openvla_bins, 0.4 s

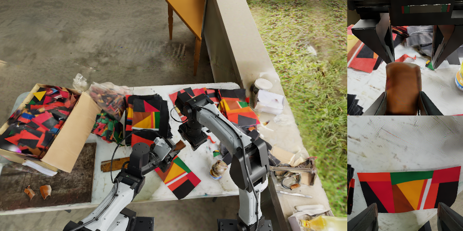R 69 114 919, -6 62 79, 60 65 -47, 57. L 4 133 886, 73 -31 61, 63 66 -42, 29. Camera 970, 0 -56 -83

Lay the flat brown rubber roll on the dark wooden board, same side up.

167 131 120 128 136 139 121 84 130 123 113 97 101 63
